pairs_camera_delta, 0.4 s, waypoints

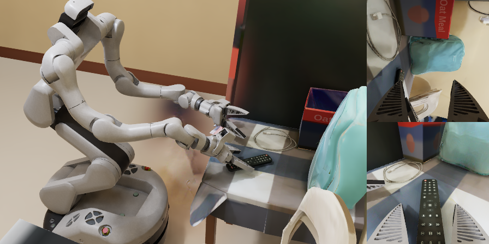R 269 169 1918, 75 34 57, 34 54 -77, 119. L 277 14 1970, 75 38 -54, 0 -82 -57, 119. Base. Camera 1252, 0 -83 -56

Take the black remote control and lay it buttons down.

R: position x=+0 y=+3 z=+2 grip=+1 | L: position x=-2 y=-3 z=+3 rotation rx=+0.1 ry=-0.2 rz=-0.3 grip=+1 | base forward=+0 left=+0 turn_left=+0.0
